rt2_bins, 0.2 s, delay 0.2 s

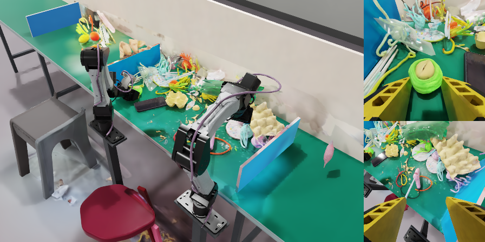R 267 -208 257, 44 42 -80, 55 -82 -13, 74. L 270 442 30, 89 4 -46, 6 -100 1, 51. Camera -522 -747 1031, 53 55 -65, 72 -69 0

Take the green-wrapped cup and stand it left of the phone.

0 128 126 129 128 128 126 55 128 128 126 127 129 128 134
